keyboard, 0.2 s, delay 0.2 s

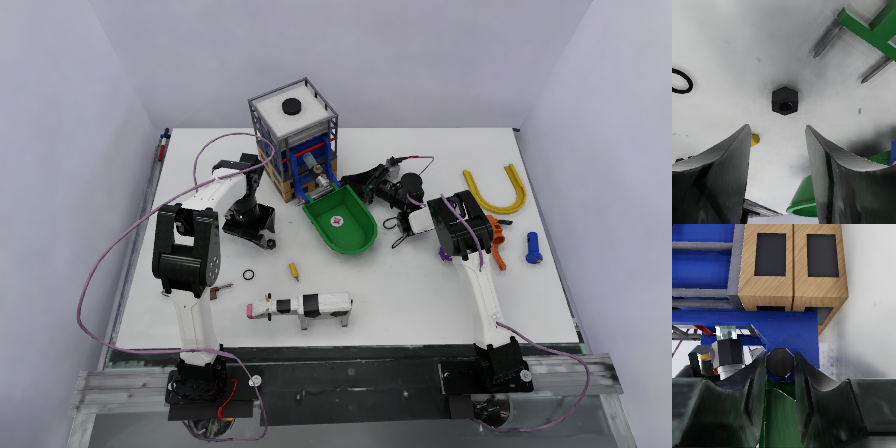R 52 922 701, -82 -1 57, 0 100 1, 22. L -164 932 519, -1 100 -1, 31 2 95, 46. Camera 981, 2 86 52, 100 -2 0

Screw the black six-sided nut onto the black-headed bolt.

R> x22 L> f6
